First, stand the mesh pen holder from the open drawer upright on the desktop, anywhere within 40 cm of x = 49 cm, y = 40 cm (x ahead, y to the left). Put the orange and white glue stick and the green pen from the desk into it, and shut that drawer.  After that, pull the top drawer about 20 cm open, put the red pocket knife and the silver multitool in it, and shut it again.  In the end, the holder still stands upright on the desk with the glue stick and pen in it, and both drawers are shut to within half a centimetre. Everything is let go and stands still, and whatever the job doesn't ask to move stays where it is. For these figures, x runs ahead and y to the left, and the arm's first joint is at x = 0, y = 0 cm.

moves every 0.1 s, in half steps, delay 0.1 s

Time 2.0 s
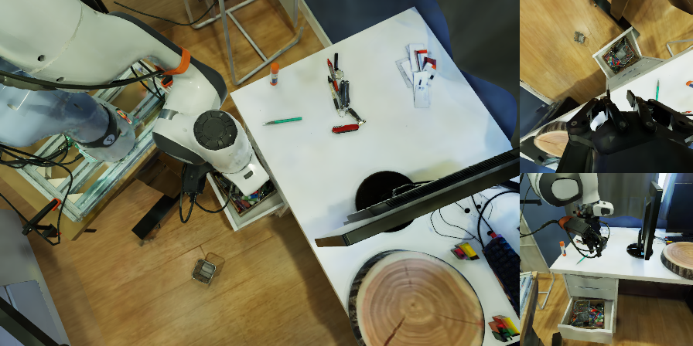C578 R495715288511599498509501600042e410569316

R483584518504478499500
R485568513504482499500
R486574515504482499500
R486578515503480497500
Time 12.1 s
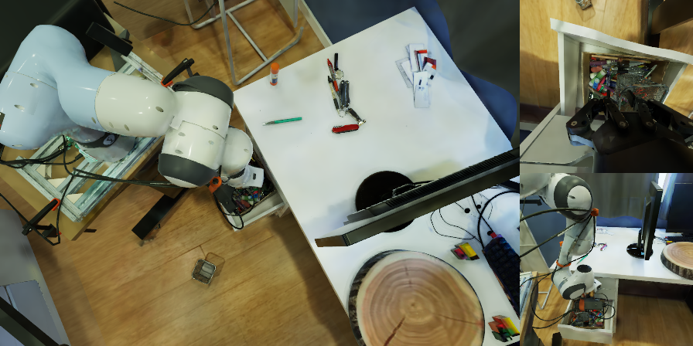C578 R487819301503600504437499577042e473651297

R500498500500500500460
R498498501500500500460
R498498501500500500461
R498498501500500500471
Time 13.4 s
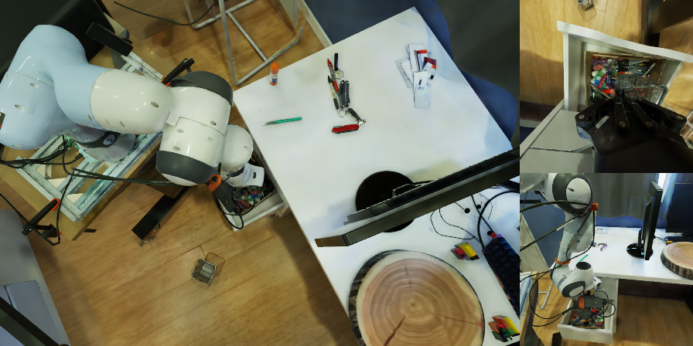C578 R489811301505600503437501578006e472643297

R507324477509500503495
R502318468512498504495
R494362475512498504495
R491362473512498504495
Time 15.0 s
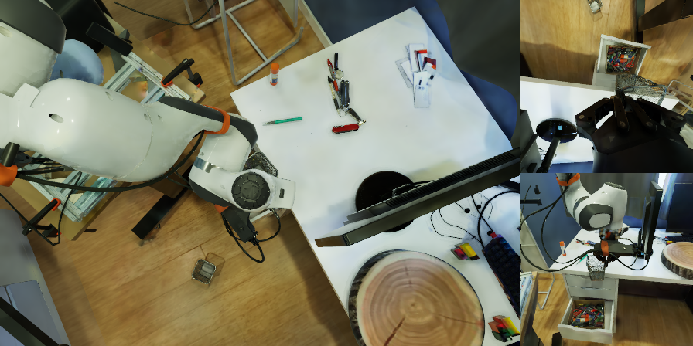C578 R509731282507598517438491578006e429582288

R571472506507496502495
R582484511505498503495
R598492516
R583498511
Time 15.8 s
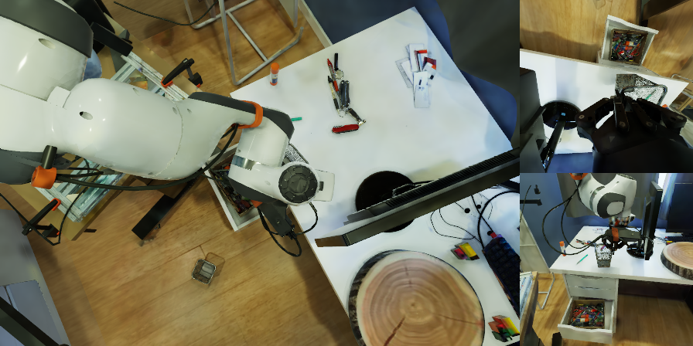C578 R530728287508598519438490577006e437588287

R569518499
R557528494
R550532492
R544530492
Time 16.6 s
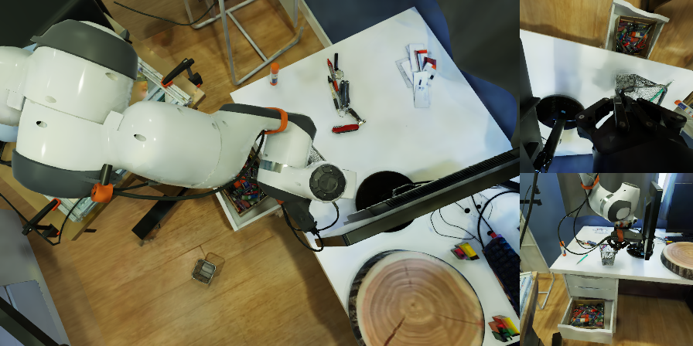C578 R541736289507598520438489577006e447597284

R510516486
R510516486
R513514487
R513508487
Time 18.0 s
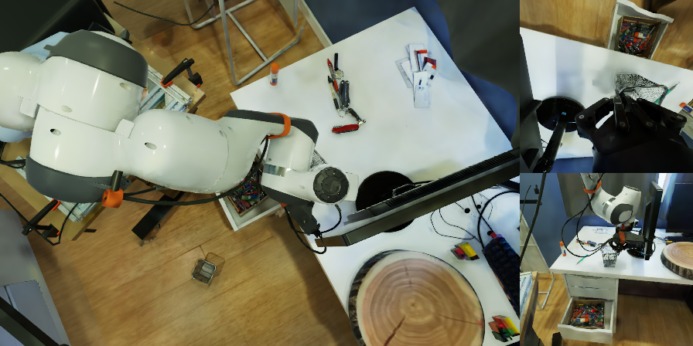C578 R543738287507598519437490577006e449600283

R496508499
R494508500
R497504499501498502540
R500500500501498502540
R498468494501500502538
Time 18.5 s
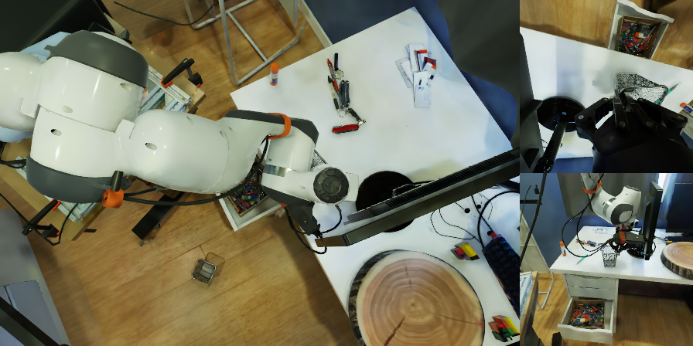C578 R543739287507598519437490577017e449600283

R496430489503500501529
R487398511501502502520
R478374530498504501512
R467390561496506501500
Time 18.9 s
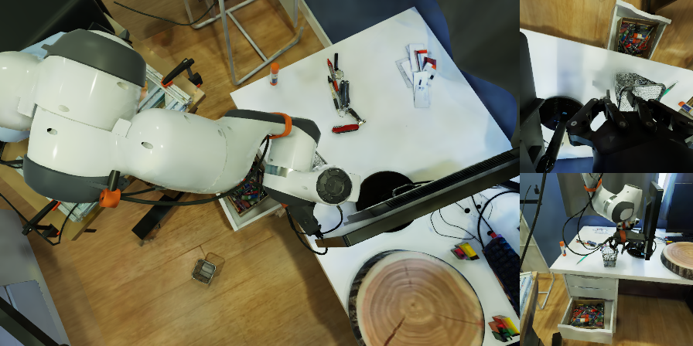C578 R544735287506598519438489577045e448598284

R453420587497508503500
R439454602497510505500
R444474586497508505500
R450478584499510503500
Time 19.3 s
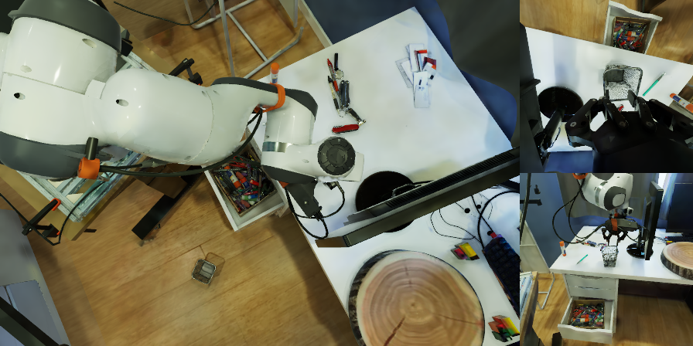C578 R541725299505599516440491579046e444590291

R453478583496510501500
R453478587496512501500
R458476572496510501500
R457476573496510499500
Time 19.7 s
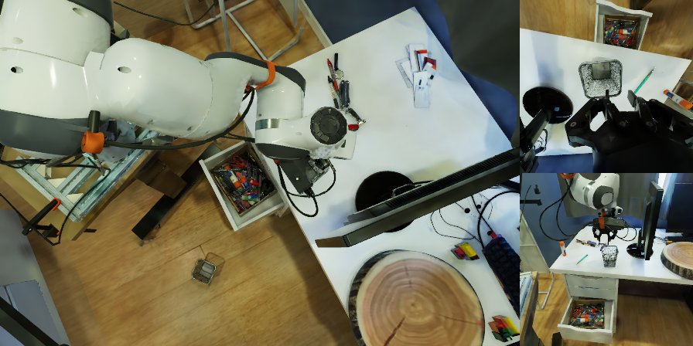C578 R537725312504599514443490582046e443588297

R457476575494510500500
R455476582494512500500
R458478566494510500500
R458478564492508501500
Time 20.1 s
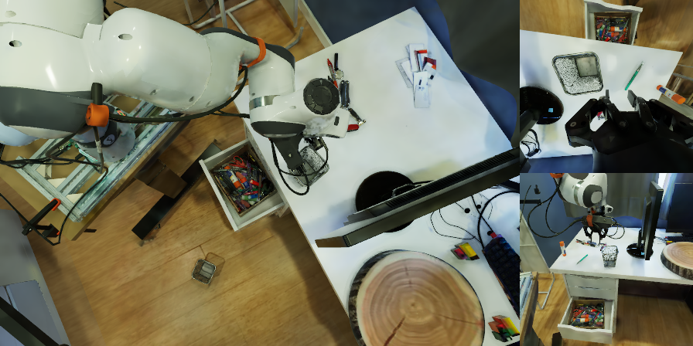C578 R534725325504599513447491584046e443585303

R458478564492508501500
R456480571492510501500
R460480559491508499500
R461480561491508499500
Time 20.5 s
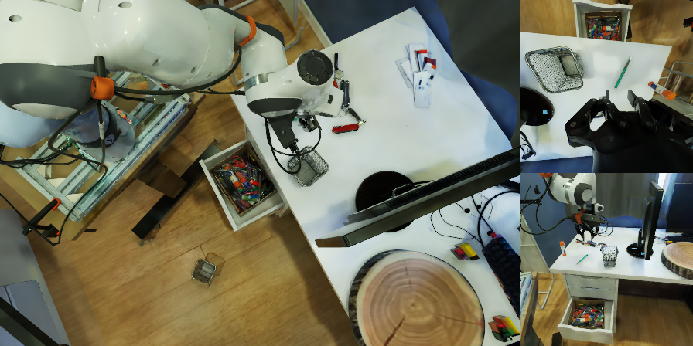C578 R530724337502599511451492587046e442584308

R460480564491508499500
R458480571492510501500
R464482556494508500500
R462482559492508501500
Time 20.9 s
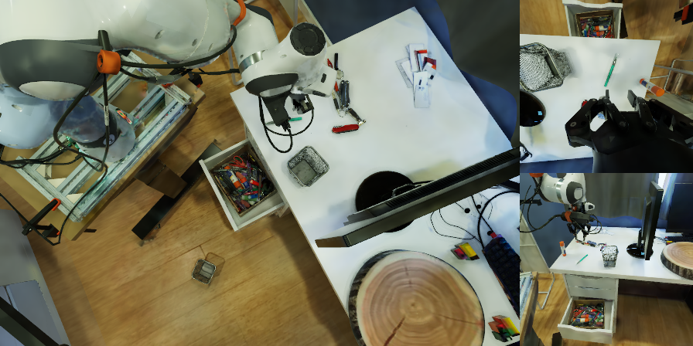C578 R527724347502600509454493588046e442583313

R460482559492508501500
R457482569490510501500
R461482555492508501500
R459484555490508501500
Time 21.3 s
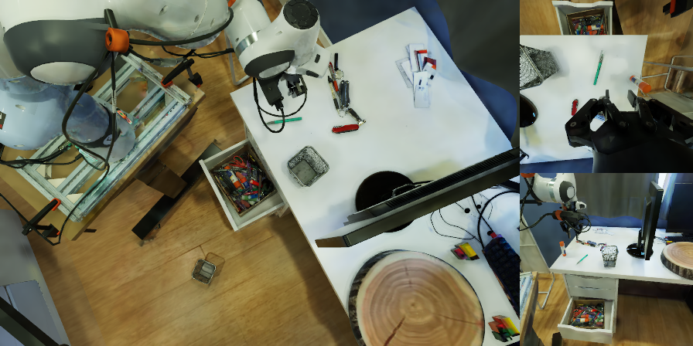C578 R524724361502600506458495590046e442583318

R460484553490508503500
R462486550490508503500
R467486547492508502500
R475484531492506502500
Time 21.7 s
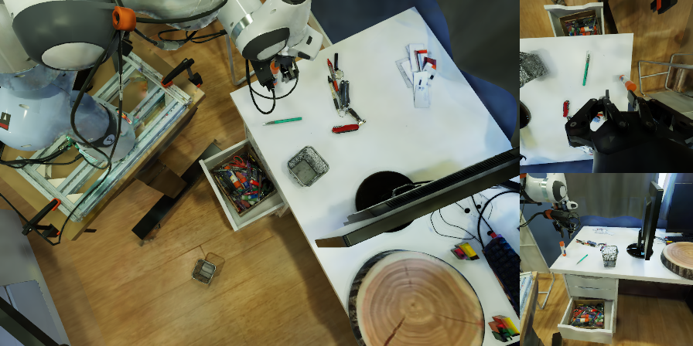C578 R520724371501600504461497592046e442583322

R480486521492506502500
R482488516492504502500
R483490514494504502500
R483492514494502502500
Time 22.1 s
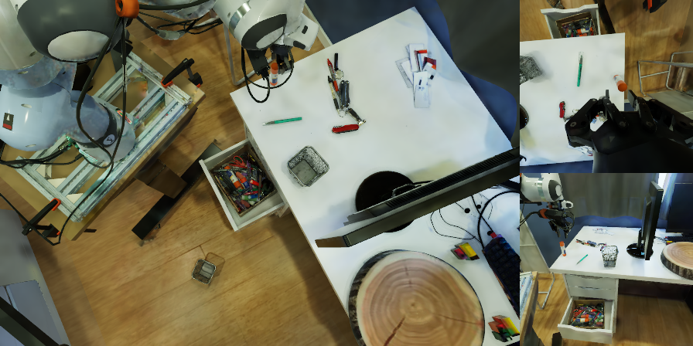C578 R518724375501600502463498593046e442583325

R485494511495502504500
R487494511495502504500
R487496513
R487496513
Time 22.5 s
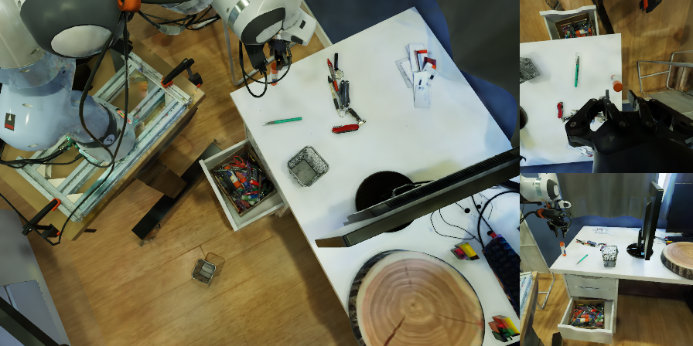C578 R517724378501600502464499593046e442583326

R488496508
R490494501
R492492496
R492492494
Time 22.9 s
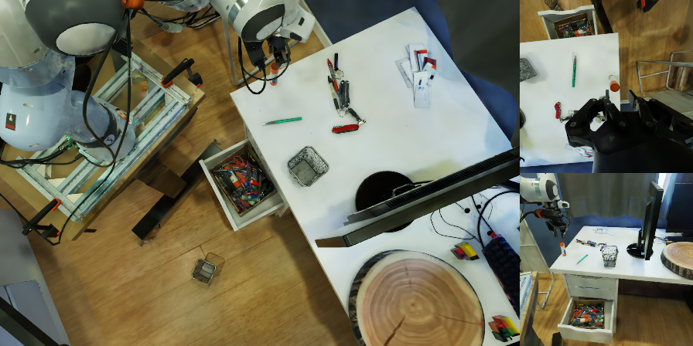C578 R516724380501600502464499593046e442583327

R492492494
R492492494
R492492496
R493492498
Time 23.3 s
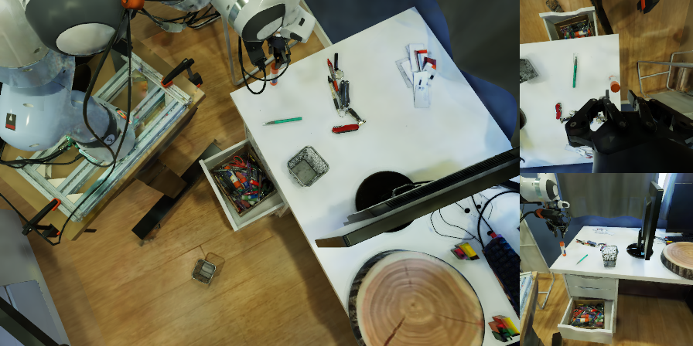C578 R516724379500600501464499593046e442583327

R496492499
R496492499
R496492499
R496494499
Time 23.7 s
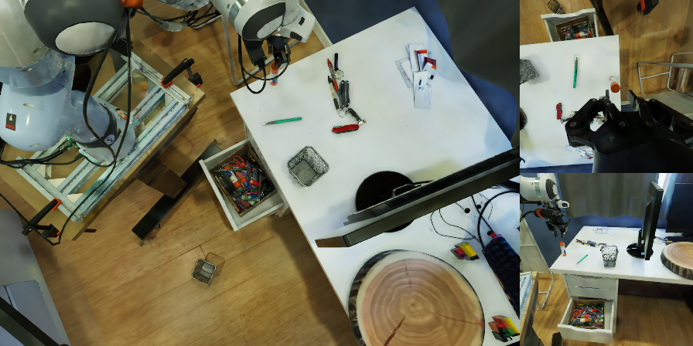C578 R516724379500600500464500593046e442583327

R496498499
R496500499
R495502497
R495502497
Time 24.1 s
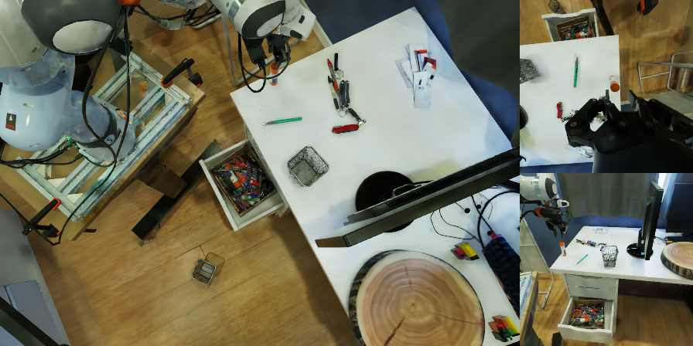C578 R516723379500600500464500593046e442583327

R497502497
hold
hold
hold
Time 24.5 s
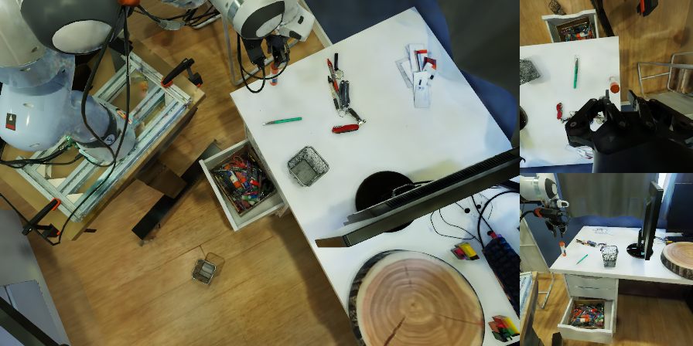C578 R515723379499600499464500593046e442583327

hold
R504524499
R506544498
R508558499
R511560503
R511560509
R513554513
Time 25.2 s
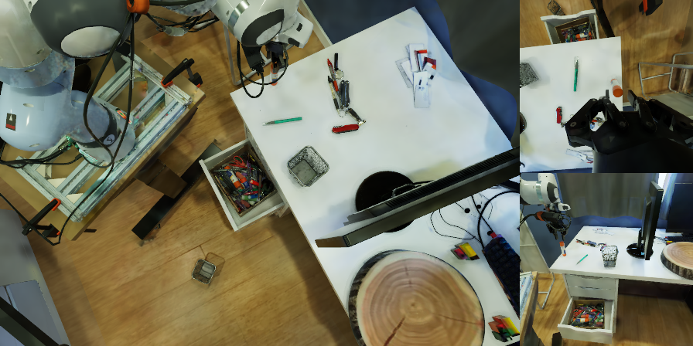C578 R514729377499600500465500594046e444585327

R513546515
R515540514
R517536513
R519536513
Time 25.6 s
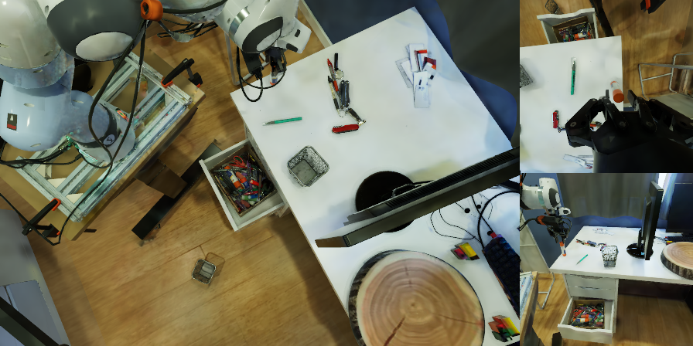C578 R514733377499600500465500594046e447587327

R519536513
R518536511
R518530511
R518526511
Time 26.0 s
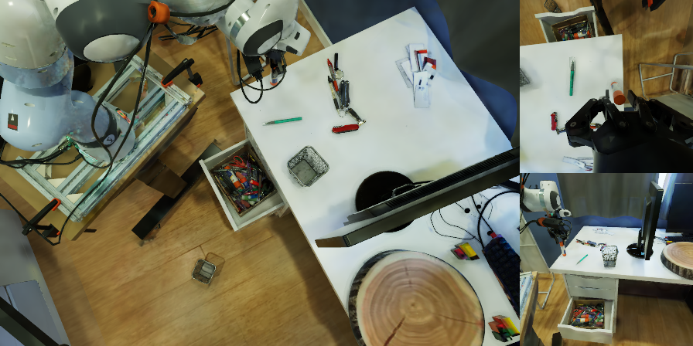C578 R514736377499600500465500594046e448588328

R518520511
R517518513
R516518511
R516518511
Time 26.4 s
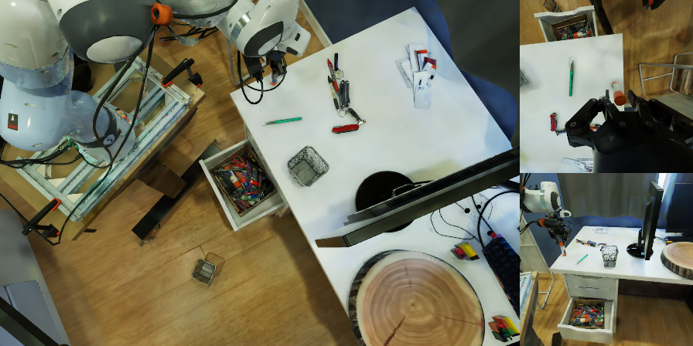C578 R515737377499600500465500594046e450589328

R514516510
R509512508
R506506504
hold
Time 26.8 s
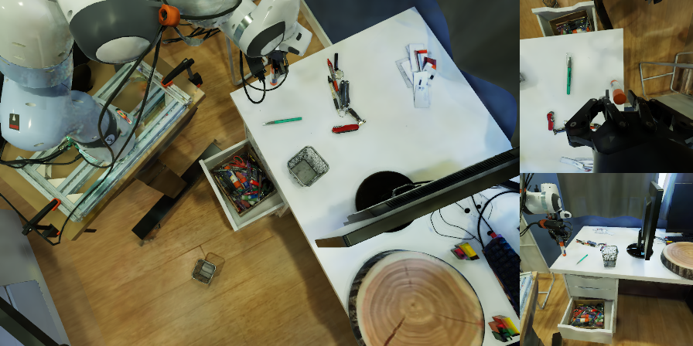C578 R516739379500600500464500593046e451591329

hold
R499496498
R497496497
R497496497
R497496497
R497498497
R497496497
R497496497
R497496497
R497498497
R497498497
R497498497
R497498497
R497498497
hold
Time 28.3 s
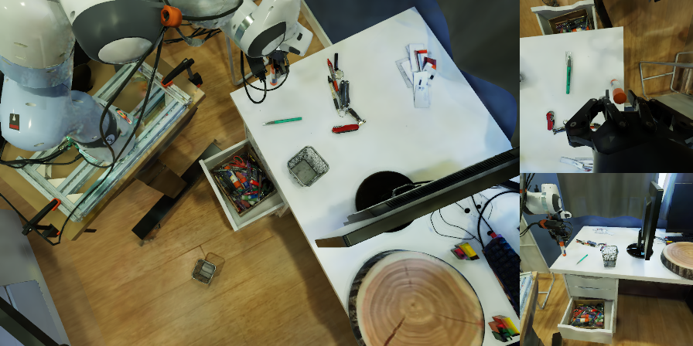C578 R516739379500600500464500593046e451591329

hold
hold
hold
R501500502500502500460
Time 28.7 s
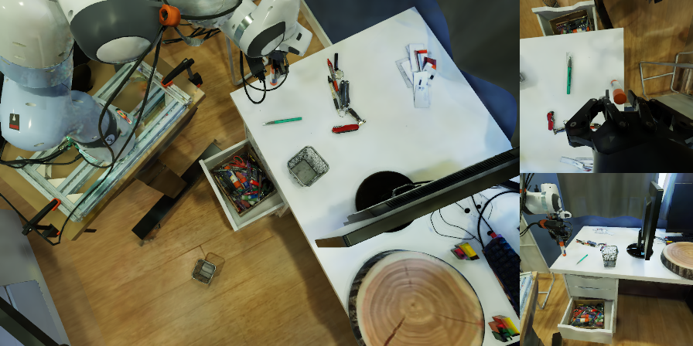C578 R516739379500600500464500593046e451591329

R501500502500502500460
R501500502500502500460
R501500502500500500467
R501500502500500500474
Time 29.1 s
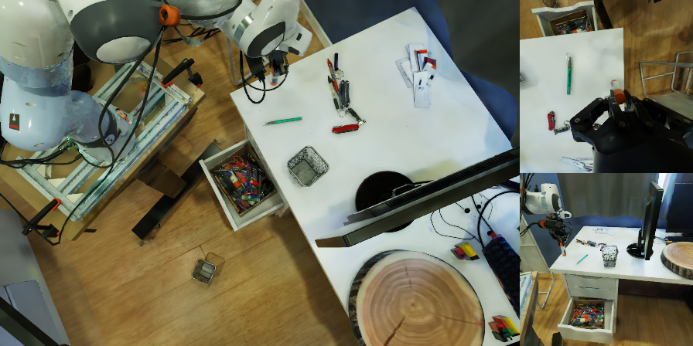C578 R516739379500600500465500594027e451591329

R501500502500500500474
R502468493500500500474
R505434484
R512410448500496500490
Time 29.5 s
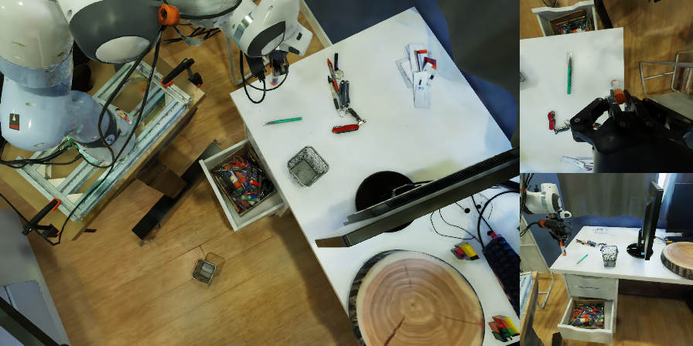C578 R517737378501600500465500594027e449589328

R515394411501494502490
R518394382501490504490
R518398368502488506490
R512416382502488506490
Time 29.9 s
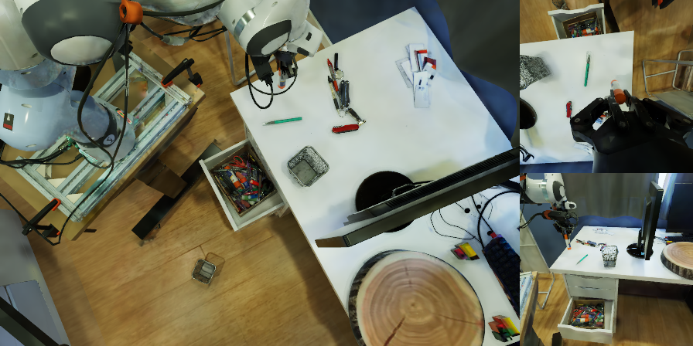C578 R523722363502600499464502593027e441582323

R506432403502488506490
R504446421502488506490
R496462451504488505490
R500468449504490505490
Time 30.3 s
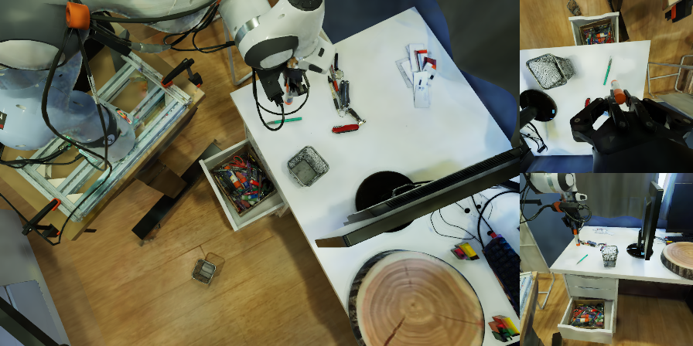C578 R526713348502600498460503592027e434578319

R504468442506490506490
R509466430506490506490
R509472442506490504490
R514474439506490504490
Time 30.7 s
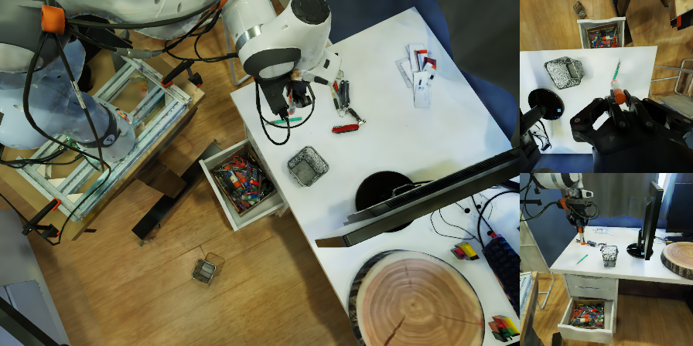C578 R527709337502600498458503591027e431576317

R517476437506490504490
R523476427506490504490
R521480441506490504490
R522486438508490504490
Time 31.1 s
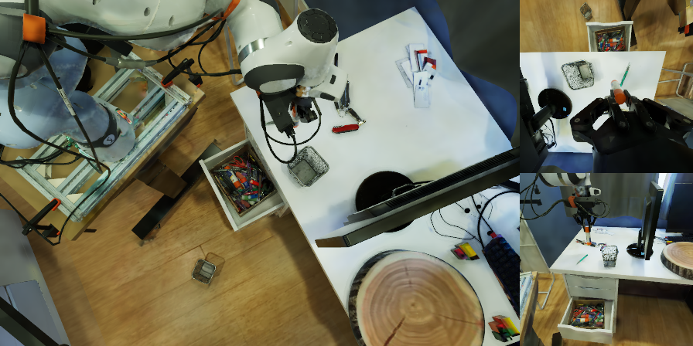C578 R530706326502600497456504590027e430576315

R525490435508490504490
R528492426508490504490
R525494441508492506490
R529498440508490506490
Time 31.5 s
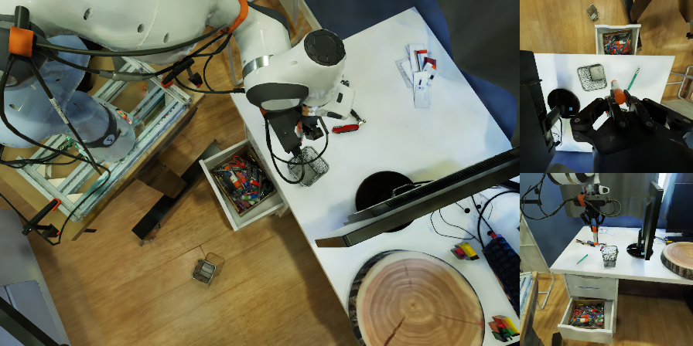C578 R532705314502600496454504588027e430576312

R529502442510490505490
R532504443510490505490
R531506446509492503490
R526508464509492503490
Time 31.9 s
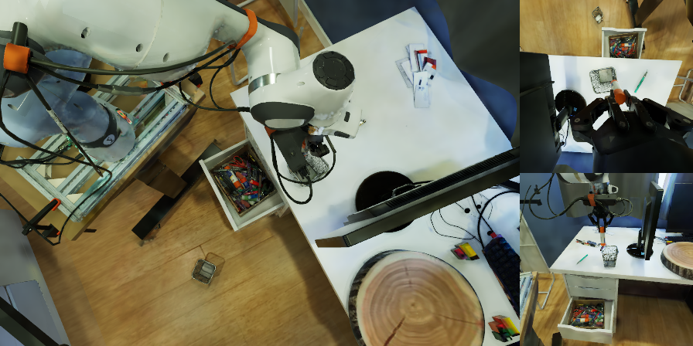C578 R534704304502600496452504587027e431577309

R523508474509492503490
R520506479508492504490
R521504481508492504490
R519504481508492504490
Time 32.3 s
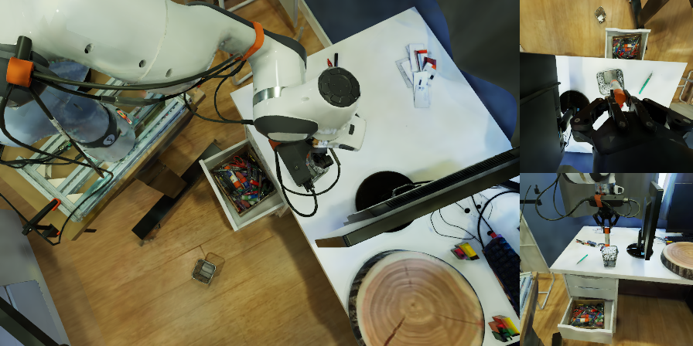C578 R536704299502600497451504587027e433578307

R519504481508492504490
R518506484508494504490
R518506484508494504490
R516506484508494504490
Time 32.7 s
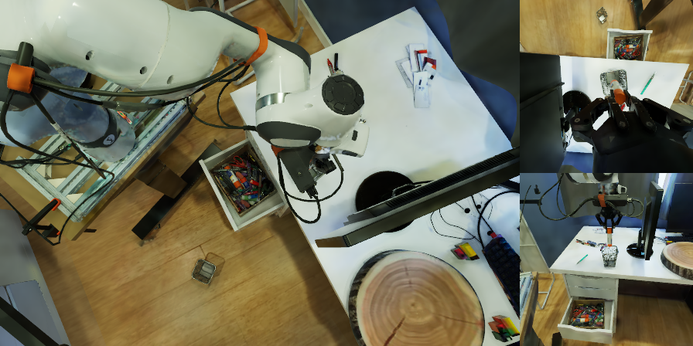C578 R537704296501600497450504587027e433579306

R515506489508494504490
R513506494508494504490
R512506498508494504490
R511506501508494504490
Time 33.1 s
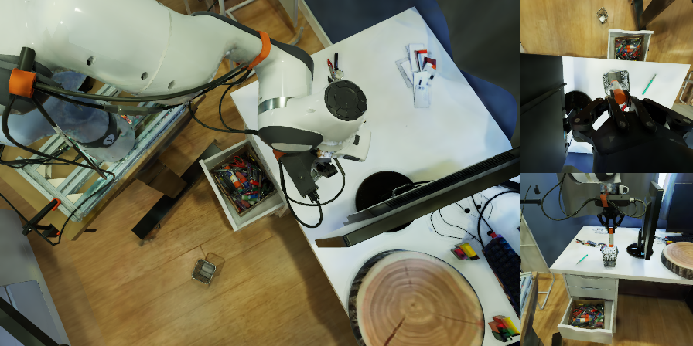C578 R537704295501600497450503587027e434579306

R511506503508494504490
R511506503508494504490
R511506503507494502490
R509506503506496500490
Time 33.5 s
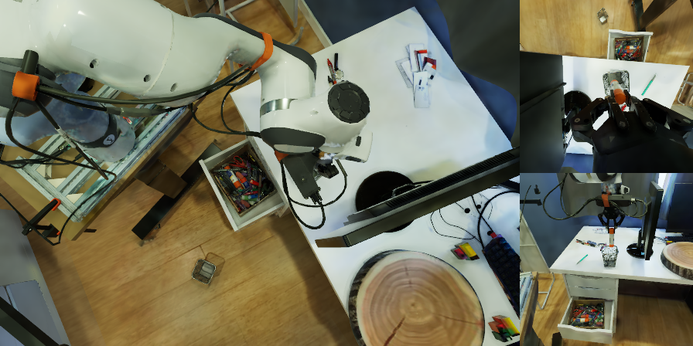C578 R538704294500600498448502586027e435580305

R504504505
R502500506
R499498504
R497496503
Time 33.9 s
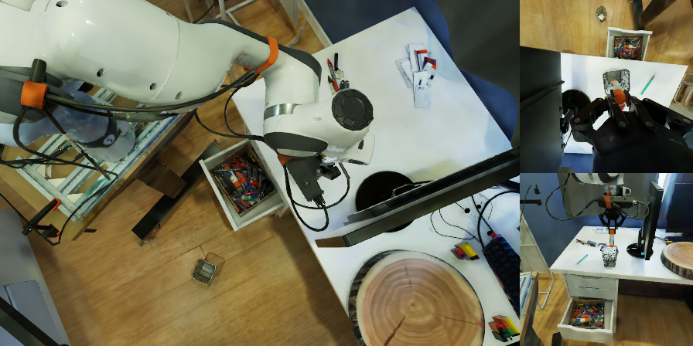C578 R539705295500600500447500585027e436581304

R496496501
R496498499
R496498499
R496498499
R496498499
R496498499
R496498499
R496498499
R496498499
R496498499
R496498499
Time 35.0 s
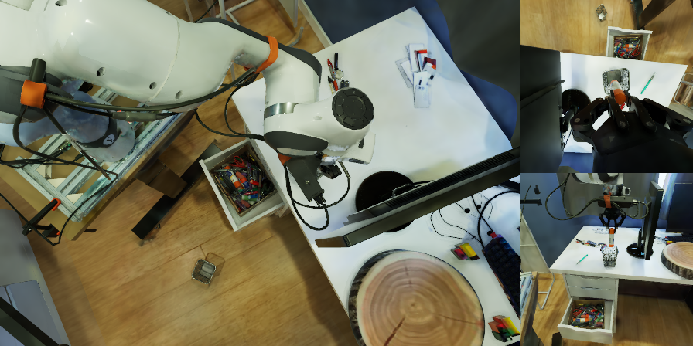C578 R539705295500600500447500585027e436580304

hold
hold
hold
hold
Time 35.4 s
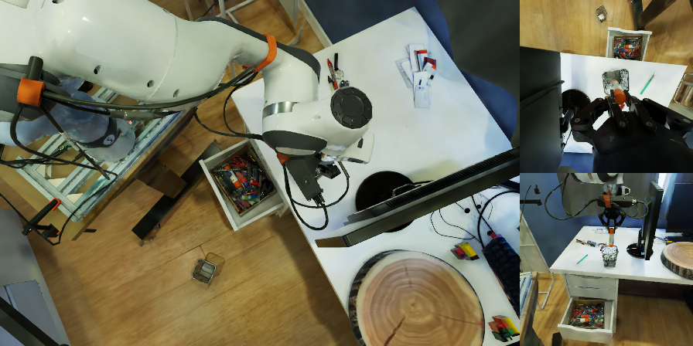C578 R539705295500600500447500585027e436580304

hold
R508526504
R513552508
R515580508
R521604506
R520588502
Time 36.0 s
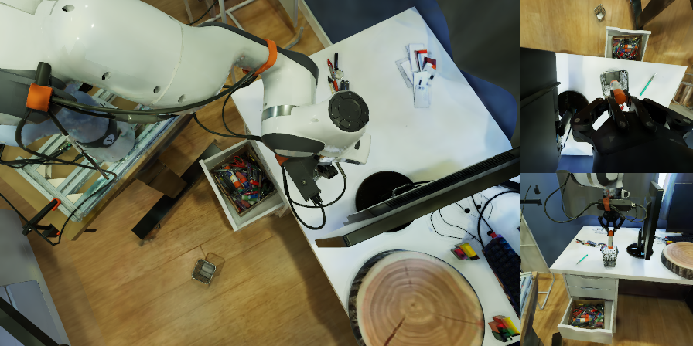C578 R538709296499600502447498585027e437582303

R521592499
R522588497
R522572497493500498490
R520568498493500498490
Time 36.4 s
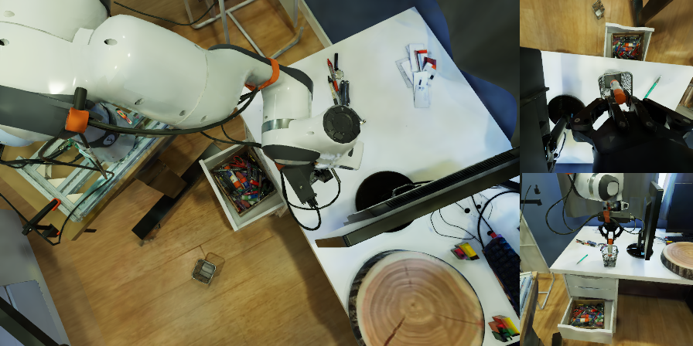C578 R538723296499600503447497585027e443587300

R521564499
R523560499
R522554497
R522548497
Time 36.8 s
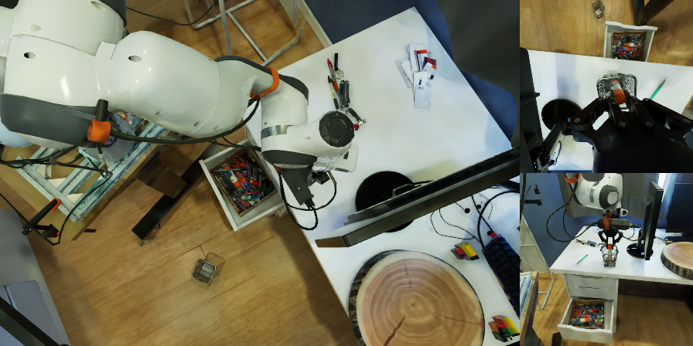C578 R537729296499600502447497585027e446590299

R522542497
R520538498
R520536498
R520536498
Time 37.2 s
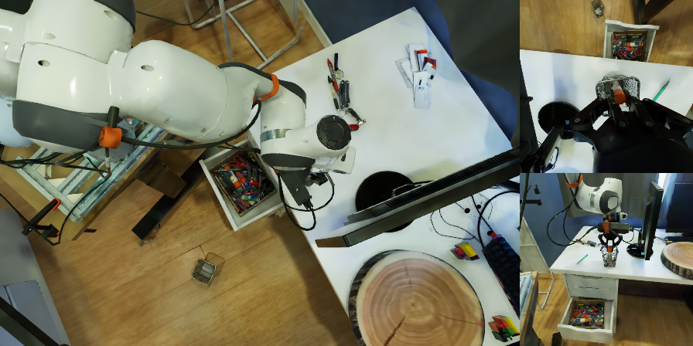C578 R537733296499600502447497585027e448591298

R518536498
R520532498
R520528498
R520522498
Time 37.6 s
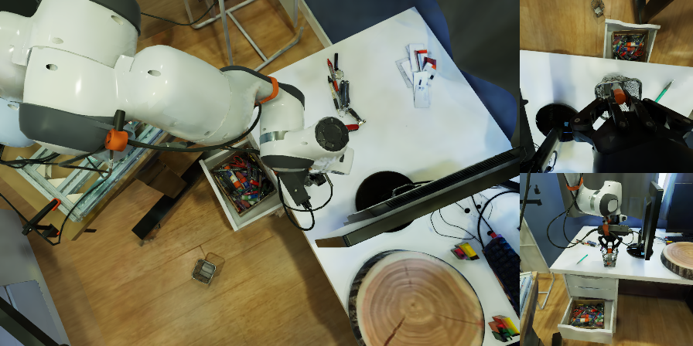C578 R537735296499600502447497585027e449593298

R520520498
R522518497
R522518497
R519516500
